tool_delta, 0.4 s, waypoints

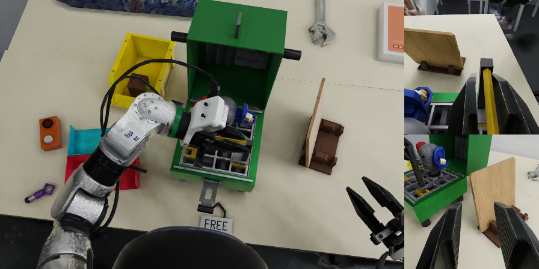R 258 509 124, -47 16 87, 88 1 48, 26. L 73 511 204, 94 29 -18, -18 -2 -98, 10. Camera 683, 0 92 40, 100 0 0

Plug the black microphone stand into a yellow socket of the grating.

R500500500498501500501 L496500501499499499490
